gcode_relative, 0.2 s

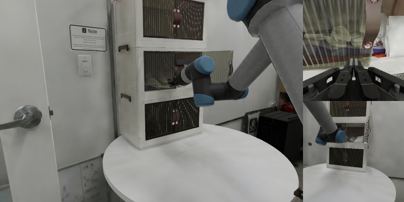R 813 -123 342, 91 -16 -38, -18 -98 0, 1. Camera 38 497 471, 83 -52 -21, -53 -85 -1

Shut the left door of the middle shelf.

G91 G1 X-0.1 Y0.4 Z0.1 A0.1 B0.0 C0.1 S0.0
